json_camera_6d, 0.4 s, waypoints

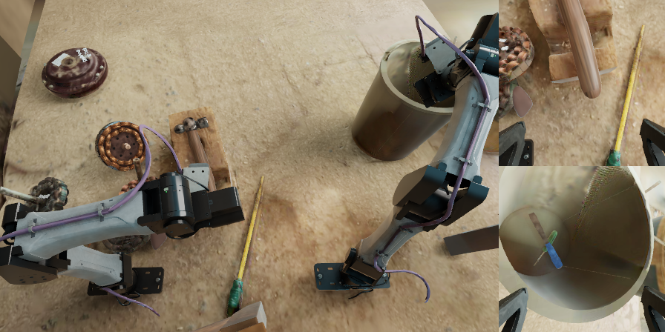R 481 -211 737, 28 -16 95, 81 -48 -33, 89. L -113 93 681, -2 1 100, 100 -3 2, 89. Camera 904, -1 -48 -88
{"right": {"position": [0.481, -0.211, 0.737], "rotation": [-0.508, -0.862, 0.002, 0.814, -0.481, -0.326], "gripper": 0.089}, "left": {"position": [-0.113, 0.093, 0.681], "rotation": [-0.031, -0.999, 0.007, 0.999, -0.031, 0.022], "gripper": 0.089}}

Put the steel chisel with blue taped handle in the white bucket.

{"right": {"position": [0.476, -0.215, 0.725], "rotation": [-0.517, -0.856, -0.011, 0.804, -0.480, -0.352], "gripper": 0.090}, "left": {"position": [-0.114, 0.093, 0.681], "rotation": [-0.031, -0.999, 0.008, 0.999, -0.031, 0.021], "gripper": 0.090}}
